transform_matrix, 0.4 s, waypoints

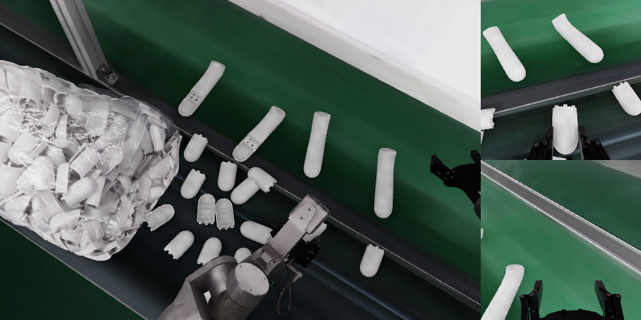R 502 -433 99, 82 7 -57, 9 -100 0, 70. L 377 -141 59, 50 -54 -68, -74 -67 0, 32. Camera 100 -5 1086, 39 -2 -92, -4 -100 0
right matrix: 0.572 0.087 0.816 0.502 0.053 -0.996 0.069 -0.433 0.819 0.004 -0.574 0.099; gripper: 0.070
left matrix: 0.454 -0.740 0.496 0.377 -0.502 -0.673 -0.544 -0.141 0.736 -0.002 -0.677 0.059; gripper: 0.032

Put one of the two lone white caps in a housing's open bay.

right matrix: 0.572 0.086 0.816 0.502 0.052 -0.996 0.069 -0.433 0.819 0.003 -0.574 0.099
left matrix: 0.490 -0.680 0.545 0.497 -0.455 -0.733 -0.506 -0.032 0.744 0.000 -0.668 0.078; gripper: 0.022
